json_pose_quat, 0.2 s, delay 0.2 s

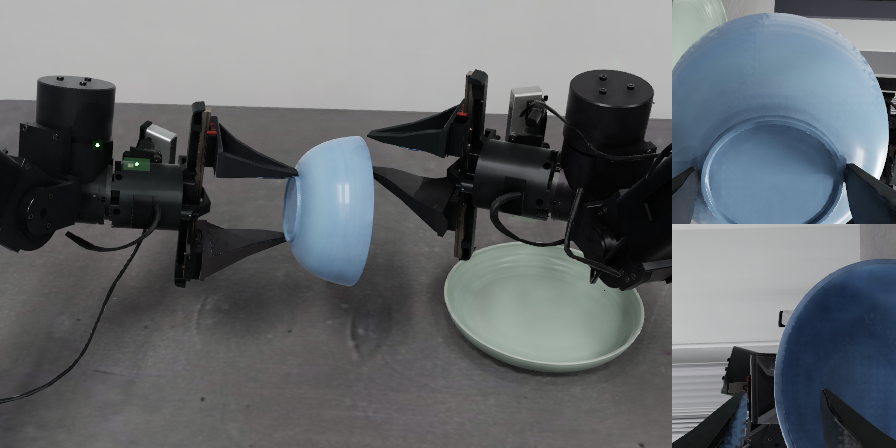R 323 -59 219, 33 94 -2, -2 -1 -100, 32. L 317 31 169, 23 -95 -19, 6 -18 98, 61. Camera -338 -62 592, 83 5 -56, 6 -100 0
{"right": {"position": [0.323, -0.059, 0.219], "rotation": [0.692, -0.702, 0.126, -0.110], "gripper": 0.032}, "left": {"position": [0.317, 0.031, 0.169], "rotation": [0.633, 0.765, 0.099, 0.068], "gripper": 0.061}}

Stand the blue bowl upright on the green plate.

{"right": {"position": [0.329, -0.046, 0.220], "rotation": [0.693, -0.701, 0.123, -0.115], "gripper": 0.031}, "left": {"gripper": 0.048}}
